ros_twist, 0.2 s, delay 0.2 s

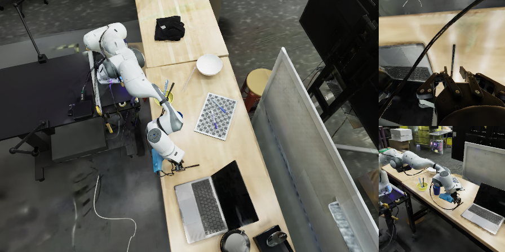R 821 238 35, 20 29 -94, -98 13 -17, 45. Camera 1258 150 1371, -44 13 -89, 28 96 0

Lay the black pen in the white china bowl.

twist: {linear: {x: 0.013, y: -0.003, z: -0.024}, angular: {x: 0.06, y: -0.01, z: -0.01}}
gripper: {position: 0.033}
